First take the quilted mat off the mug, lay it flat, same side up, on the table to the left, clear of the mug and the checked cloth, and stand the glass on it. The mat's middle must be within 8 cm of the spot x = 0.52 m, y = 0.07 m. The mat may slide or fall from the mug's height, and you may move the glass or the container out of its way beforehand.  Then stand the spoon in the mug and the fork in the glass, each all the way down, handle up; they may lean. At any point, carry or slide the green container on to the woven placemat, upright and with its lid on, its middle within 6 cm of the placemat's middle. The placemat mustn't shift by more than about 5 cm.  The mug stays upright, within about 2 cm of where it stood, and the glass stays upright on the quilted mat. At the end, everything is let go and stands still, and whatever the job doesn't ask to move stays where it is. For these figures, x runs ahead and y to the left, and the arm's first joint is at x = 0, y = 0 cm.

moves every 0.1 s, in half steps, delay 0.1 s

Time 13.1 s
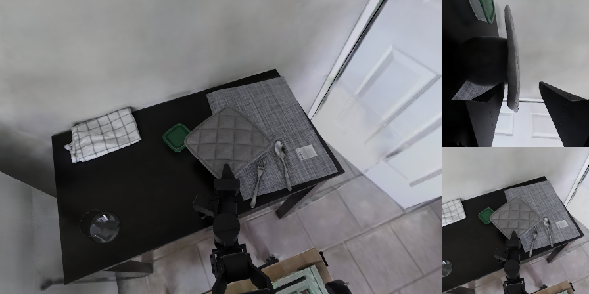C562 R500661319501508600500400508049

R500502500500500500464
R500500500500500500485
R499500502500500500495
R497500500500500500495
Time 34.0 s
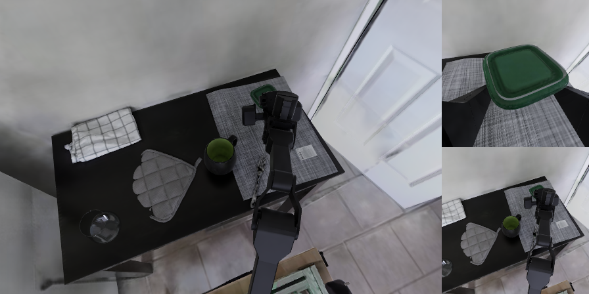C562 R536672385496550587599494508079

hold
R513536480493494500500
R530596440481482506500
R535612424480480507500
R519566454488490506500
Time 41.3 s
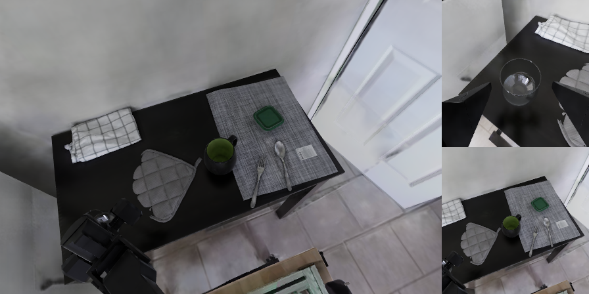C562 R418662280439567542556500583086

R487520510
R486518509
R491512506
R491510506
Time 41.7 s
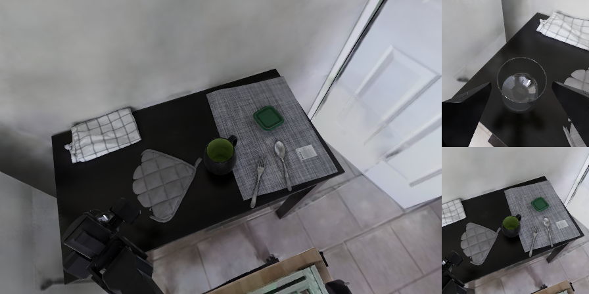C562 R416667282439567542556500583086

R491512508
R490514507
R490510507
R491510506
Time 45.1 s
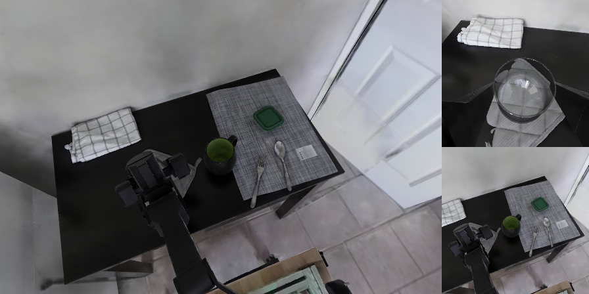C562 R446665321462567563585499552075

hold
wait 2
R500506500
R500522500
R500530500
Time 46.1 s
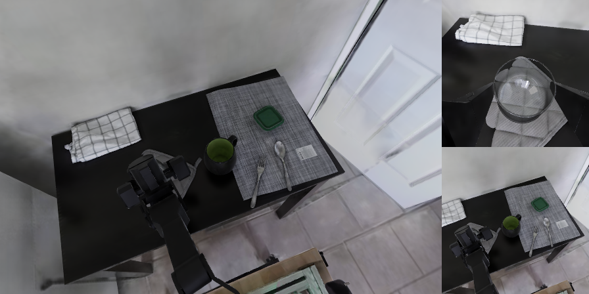C562 R446669321461567563585499553075

hold
R500502500500500500514
R500502500500500500511
R501502498500500500507
R501502498
hold
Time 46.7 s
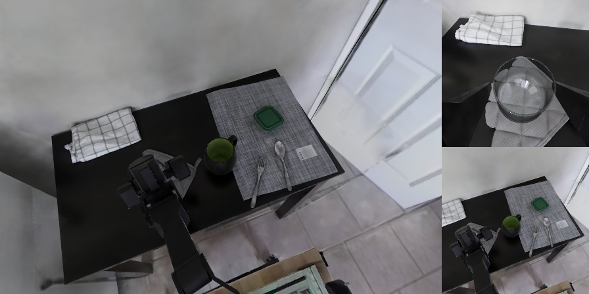C562 R446669321461567563585499553086

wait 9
R505494494500496497500
R514476475501490488500
R529456452504482478500
R545444431506474469500
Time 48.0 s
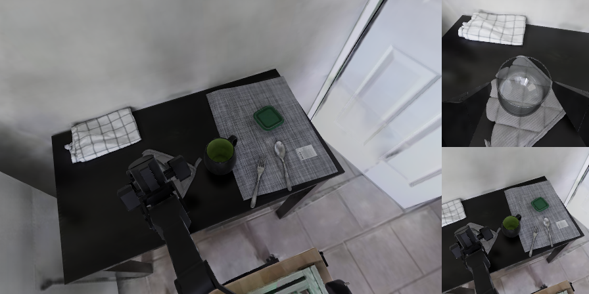C562 R448666318461568562582495557086

R554440415506470465500
R559444409506468465500
R557458411507470468500
R547470425506474475500
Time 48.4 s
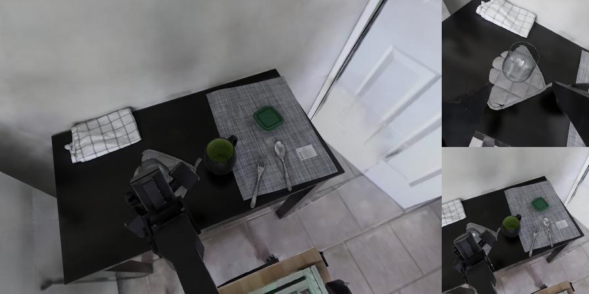C562 R458654302465575557565476572086

R529484452502482484500
R513494480500494493500
R502496497
hold
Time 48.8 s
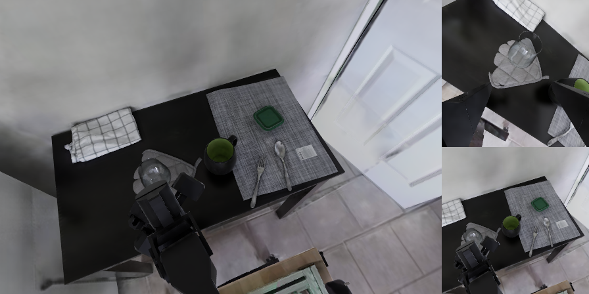C562 R463651293467577554554469578086

hold
hold
R505502506499502502500
R518506523497508500500
R538512546494516501500
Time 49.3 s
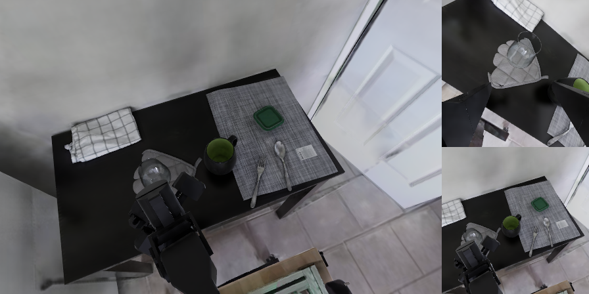C562 R464651294467577555556469577086

R559518567492524501500
R583526583490530503500
R607532591489534504500
R630540593488540506500
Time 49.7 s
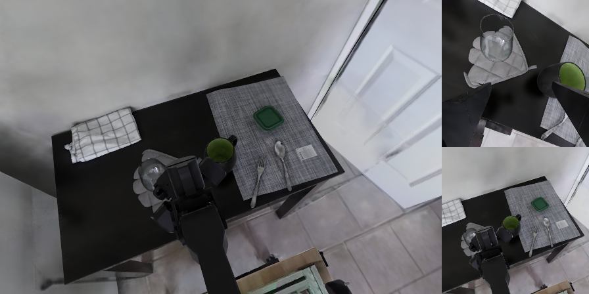C562 R477655308476580555569475567086

R651544589487542508500
R665550577488542509500
R675554560490542510500
R677556541490542510500
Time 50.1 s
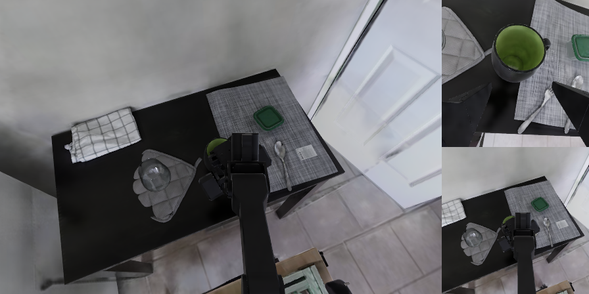C562 R508665324488584553588484546086

R672554524492538511500
R657552508494534511500
R630544498496528509500
R596534492497522508500
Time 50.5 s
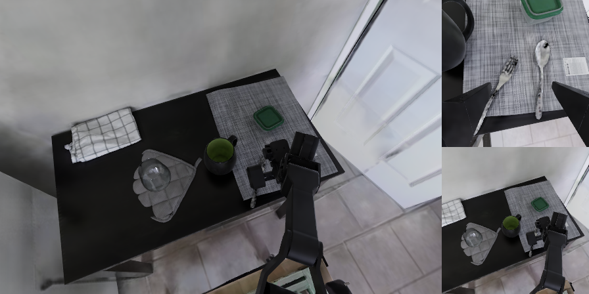C562 R540676327495586550597493522086

R556518495499512504500
R522508497
R504502501
hold
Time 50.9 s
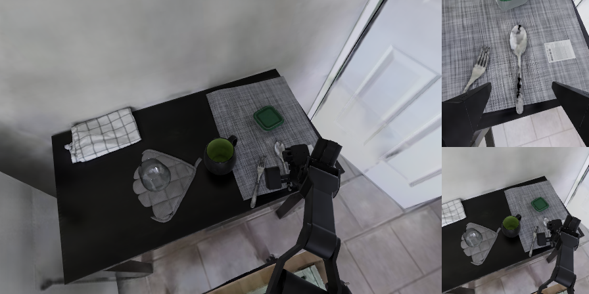C562 R550680326496587550599496514086

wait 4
R500506500500500500482
R498514503500500500482
R499518504500500500476
R499518504500500500490
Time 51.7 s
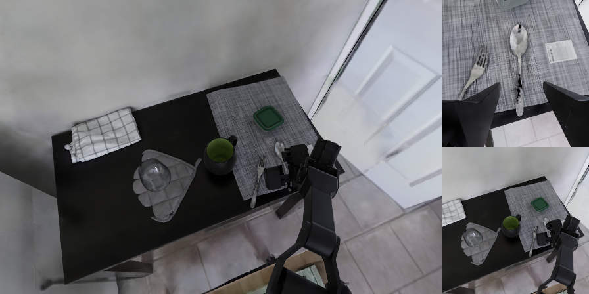C562 R550681327496586550599496514060

R499516502498500499472
R499516502498500499491
R499518504500500500481
R500520507
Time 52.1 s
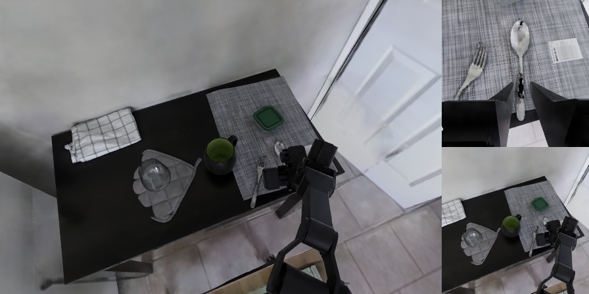C562 R550684328497586550599495515026

R498520509499500502492
R498518509
R500516510
R500514507
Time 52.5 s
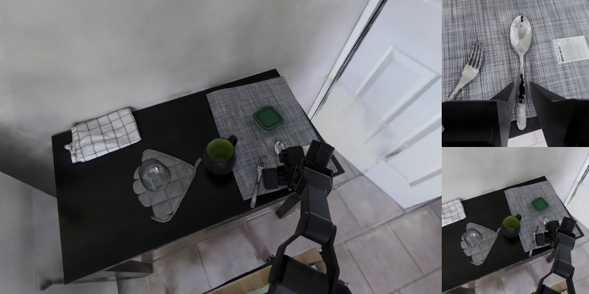C562 R550688329496587550599496515021

R499506504500500500478
R500502503501500498478
R502500501500500500492
R501500498500500500494
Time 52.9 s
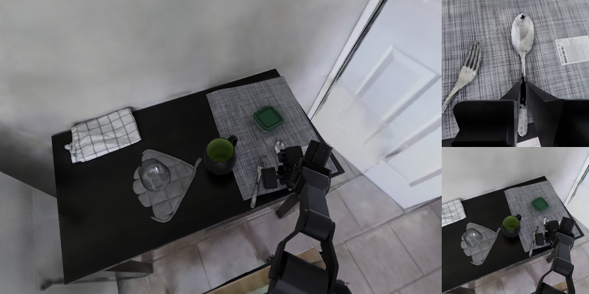C562 R550689330496587550599496515006

R500500500500500500494
R500500500500502500494
R500488497
R502480494
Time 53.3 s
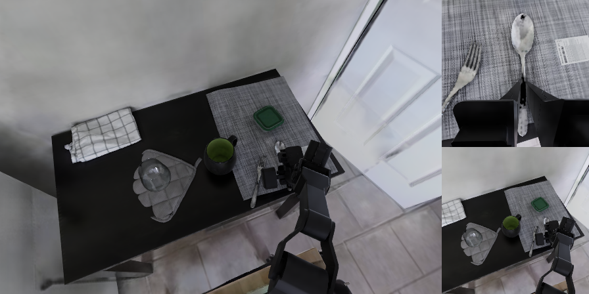C562 R550689330496587550599496515006

R499474492
R500472490
R501472488
R500472487
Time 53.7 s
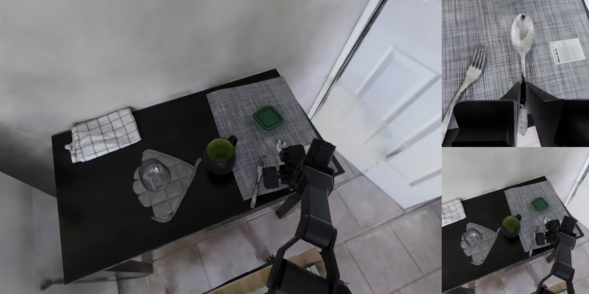C562 R550684328497587550599496514006

R500474490
R500478490
R499488494
R500496500
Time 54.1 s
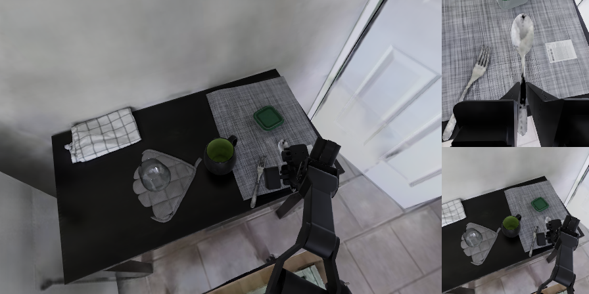C562 R550680326497587550599496514006

hold
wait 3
R487488508502492494494
R456458525509474482494
R412420544521452466494
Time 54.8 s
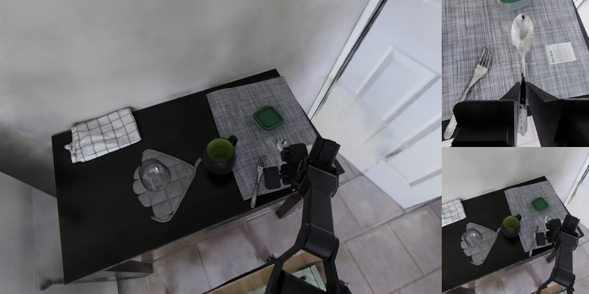C562 R548678327497586551598493518006

R373386552531434453494
R346370544537426445494
R337364527538428443494
R347372510539436449494
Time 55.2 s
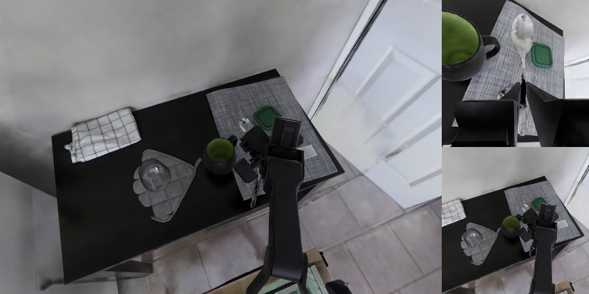C562 R522656337496575566573457554006

R378394496533450460494
R424434491521470476494
R469474494507488490494
R496496499
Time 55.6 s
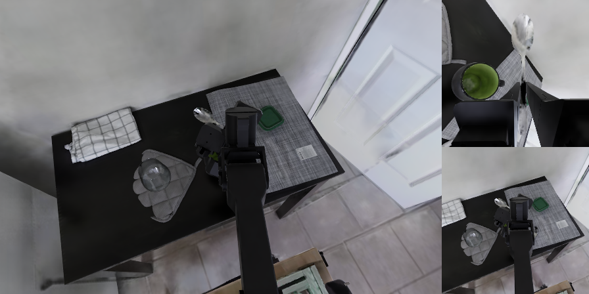C562 R501638337489563577541432561006

hold
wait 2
R501500498501500498494
R500498500502498494494
R500500500501494488494
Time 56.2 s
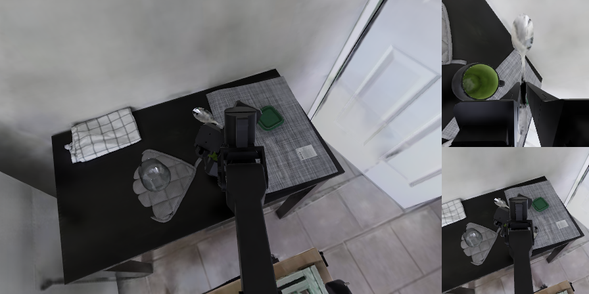C562 R501638337489563577540432561006

R499498502503490482494
R499498502505486476494
R496498502504484471494
R497498500505482466494
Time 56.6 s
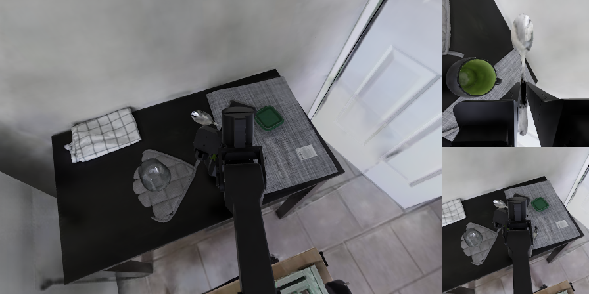C562 R501637337491562578529427562006

R496494502506478462494
R496496502506476459494
R496494502505476456494
R497496500505474454494
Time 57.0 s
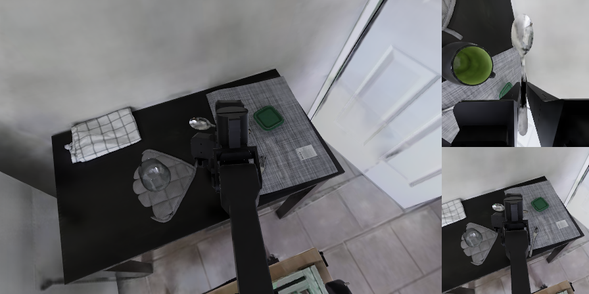C562 R500637337495562579496421561006

R496494502505474451494
R496494502504472448494
R496492502505472446494
R496494502504472448494
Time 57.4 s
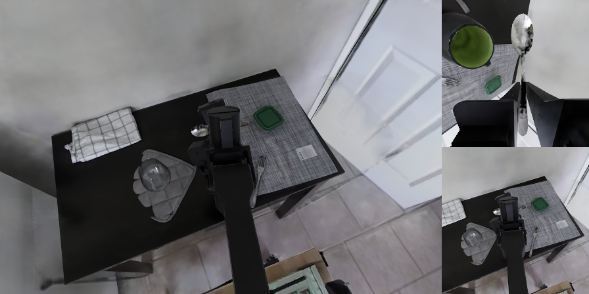C562 R499636338500560580458428555006

R494492501504474448494
R496494499501474448494
R496494499501474448494
R494492501502474451494
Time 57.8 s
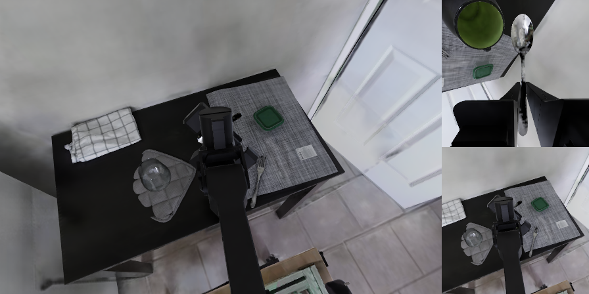C562 R498635338504559581425448542006

R497492500501478453494
R497492500501478456494
R496492499500480460494
R497496500499482464494
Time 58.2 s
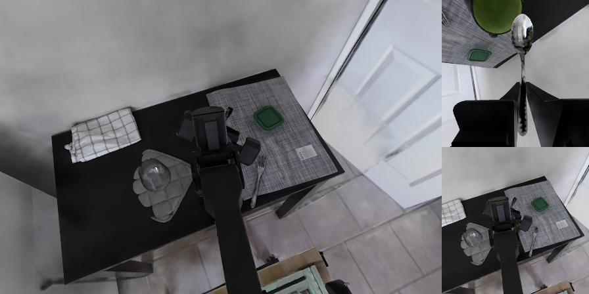C562 R497634338508557582407475527006

R497496500500486467494
R498496499499488472494
R498496499500490477494
R497498500499492484494
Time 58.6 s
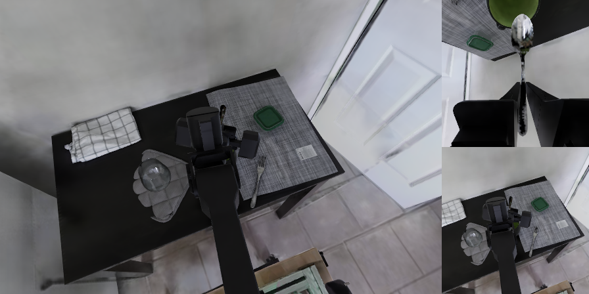C562 R497633338511555583402495517006

R500498500500496490494
hold
hold
hold
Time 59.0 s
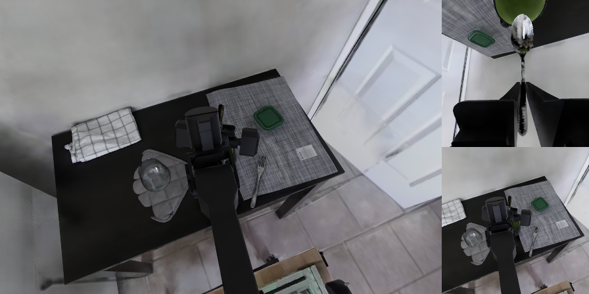C562 R497632338512555583401501514006

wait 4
R498514503
R497548510
R496590515
R497618510
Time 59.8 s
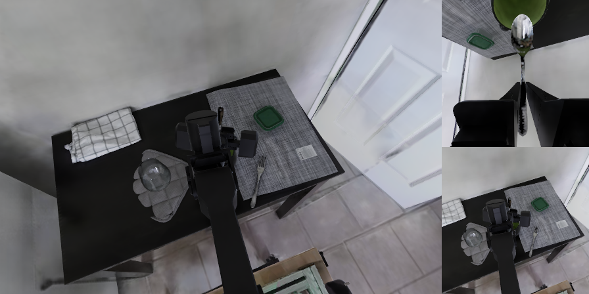C562 R496638339512554583401501514006

R498620503
R501604496
R500566493
R501528496
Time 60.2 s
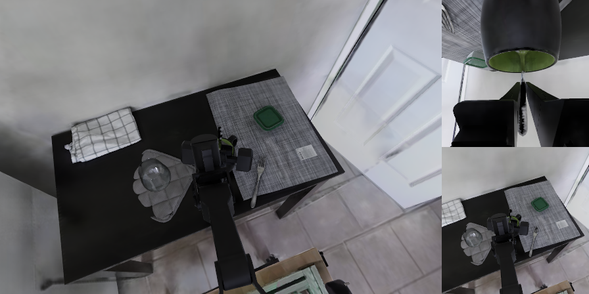C562 R496660339512555583401501514006

hold
hold
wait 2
R500500500500500500524
R500500500500500500524
